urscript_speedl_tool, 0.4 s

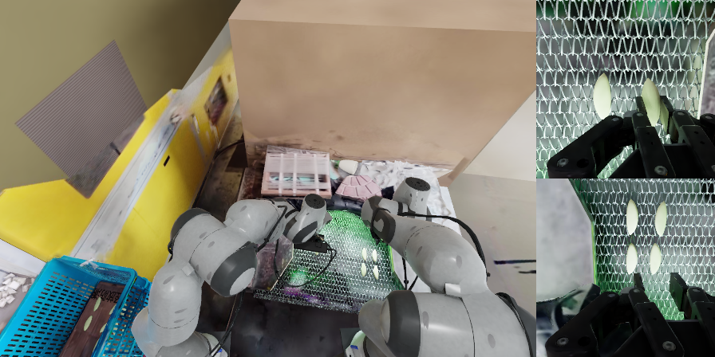R 416 961 429, -1 100 -8, -98 0 18, 32. L 137 1080 474, 0 100 -2, -98 0 18, 19. Camera 1129, -2 79 62, 100 3 0

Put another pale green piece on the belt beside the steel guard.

speedl(in_tool([0.000, 0.000, 0.000, 0.00, 0.00, 0.00]), a=5) # right
rq_move(163) # right
speedl(in_tool([0.000, -0.012, 0.051, 0.00, 0.00, 0.00]), a=5) # left
rq_move(255) # left
